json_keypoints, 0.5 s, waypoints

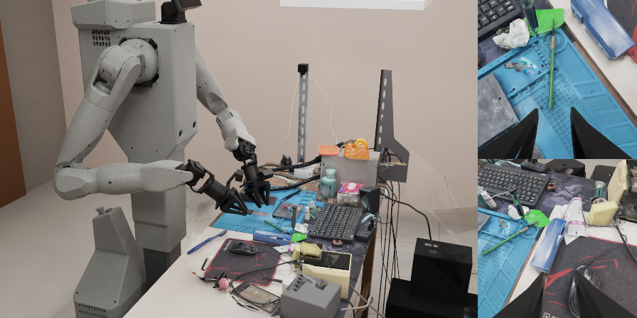R 446 -233 140, 75 25 -61, 32 -95 -1, 32. L 452 -43 81, 48 -34 -81, -58 -82 0, 34. Camera 975 -1712 894, -33 88 -34, 94 35 0
{"right": {"points": [355.9, -263.8, 212.9, 437.7, -208.8, 139.7, 454.0, -257.8, 139.4]}, "left": {"points": [394.5, -1.6, 178.5, 436.5, -64.6, 81.5, 467.6, -20.7, 81.4]}}

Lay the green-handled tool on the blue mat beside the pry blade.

{"right": {"points": [356.4, -262.7, 213.0, 438.1, -207.0, 140.1, 454.7, -256.6, 139.6]}, "left": {"points": [399.1, -4.1, 173.2, 440.1, -67.7, 76.2, 471.8, -24.1, 76.0]}}
